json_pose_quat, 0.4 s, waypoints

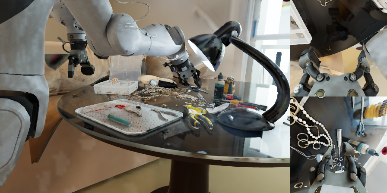R 621 -150 49, 57 -10 -81, 65 -54 53, 23. L 218 134 94, 0 -7 -100, -80 -60 4, 120. Camera -97 -686 198, 62 76 -21, 78 -63 1
{"right": {"position": [0.621, -0.150, 0.049], "rotation": [0.187, 0.845, 0.440, 0.240], "gripper": 0.023}, "left": {"position": [0.218, 0.134, 0.094], "rotation": [0.030, 0.895, -0.444, 0.015], "gripper": 0.120}}

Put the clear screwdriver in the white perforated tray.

{"right": {"position": [0.659, -0.148, 0.012], "rotation": [0.152, 0.843, 0.453, 0.249], "gripper": 0.022}, "left": {"gripper": 0.121}}
